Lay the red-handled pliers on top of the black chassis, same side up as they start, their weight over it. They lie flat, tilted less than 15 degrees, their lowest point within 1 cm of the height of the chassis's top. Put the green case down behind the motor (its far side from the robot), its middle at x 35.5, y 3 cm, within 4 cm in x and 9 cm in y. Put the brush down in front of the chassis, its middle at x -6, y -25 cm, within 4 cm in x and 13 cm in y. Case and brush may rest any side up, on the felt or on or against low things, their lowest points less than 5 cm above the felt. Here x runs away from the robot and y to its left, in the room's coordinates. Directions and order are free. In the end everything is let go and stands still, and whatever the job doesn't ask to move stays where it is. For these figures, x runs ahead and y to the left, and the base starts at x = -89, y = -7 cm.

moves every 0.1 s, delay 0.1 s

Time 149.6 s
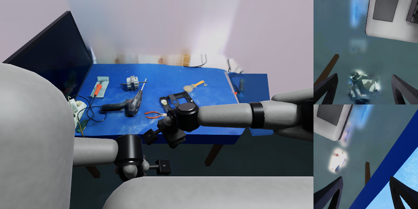C547 R516643335500600500454500589063e588558301 L486646297500600500514500401072e424553278

B519498496
B519498497
B519498497
B519499497
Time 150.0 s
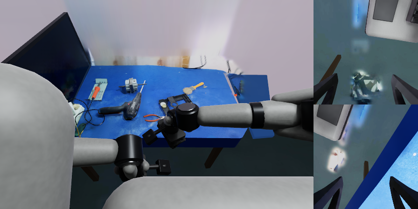C547 R514644336500600500455500589063e585559302 L484647298500600500513500401072e421554280

B519499497
B519499497
B519498496
B519498496
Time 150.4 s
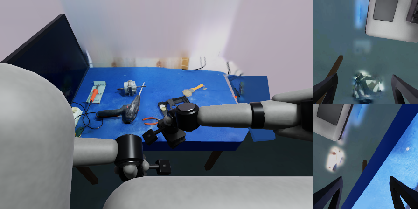C547 R511639335500600500455500590063e582553300 L481642297500600500512500401072e418549279

B519498497
B519499497
B519499497
B519499497
